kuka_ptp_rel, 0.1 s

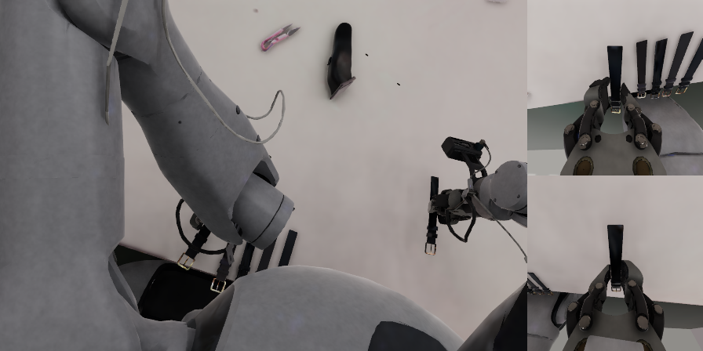R joints 41 -58 -79 -102 51 13 29, 370 -312 67, 0 0 -100, 18 -98 0, 17. L joints 162 68 -134 -129 -79 50 10, 195 111 65, 1 1 -100, -23 -97 -1, 16. Camera 78 225 885, 26 -20 -94, 30 -91 28

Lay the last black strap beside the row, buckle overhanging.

R: GRIP(0.0)
L: PTP_REL {A1 2.88, A2 -0.44, A3 -1.62, A4 0.10, A5 -5.47, A6 0.26, A7 6.67}
L: GRIP(0.0)
